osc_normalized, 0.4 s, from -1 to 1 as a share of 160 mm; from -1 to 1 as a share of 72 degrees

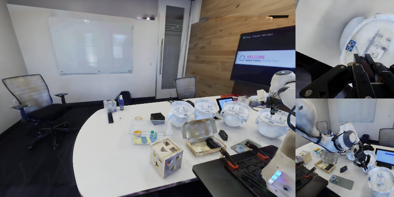R 352 -539 264, 10 -41 -91, 60 -70 38, 14. Camera -150 634 655, 89 -29 -35, -29 -96 3

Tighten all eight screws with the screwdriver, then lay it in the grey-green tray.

[-0.034, -0.031, -0.025, -0.018, 0.076, 0.179, 1.00]
